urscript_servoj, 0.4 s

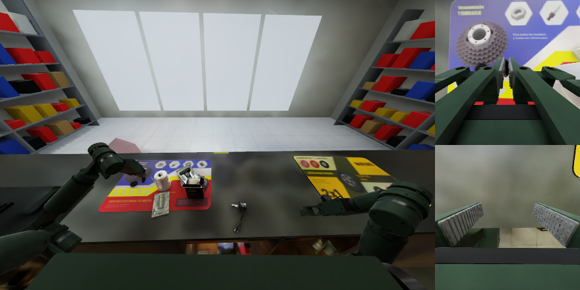R joints 126 -85 73 134 19 -147 -149, 376 -433 86, 32 2 -95, 1 -100 -1, 85. L joints -119 -66 122 -117 -20 108 -41, 591 446 76, 42 6 -90, 5 -100 -5, 7. Torso joints 345. Base. Camera 106 1 661, 81 0 -59, 1 -100 1
servoj([2.1932, -1.4881, 1.2782, 2.3345, 0.3343, -2.5724, -2.6082]) # right
rq_move(0) # right
servoj([-2.0749, -1.1552, 2.1334, -2.0365, -0.3503, 1.8855, -0.7074]) # left
rq_move(234) # left
set_torso([0.345])
set_base([0.000, 0.000, 0.0000])

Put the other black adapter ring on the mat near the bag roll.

servoj([-2.0350, -1.1505, 2.1376, -2.0271, -0.3267, 1.8429, -0.7031]) # left
rq_move(177) # left
